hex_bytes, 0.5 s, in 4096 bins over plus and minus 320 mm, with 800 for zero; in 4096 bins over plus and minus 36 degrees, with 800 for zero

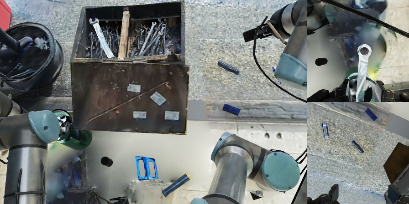R 237 648 456, -15 88 46, -96 -1 -28, 88. L -491 784 206, -3 100 -8, -97 -1 23, 51. Camera 1064, -12 93 36, 99 13 0

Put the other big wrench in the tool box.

8008008008008008000007F77FE8047F88017FA693
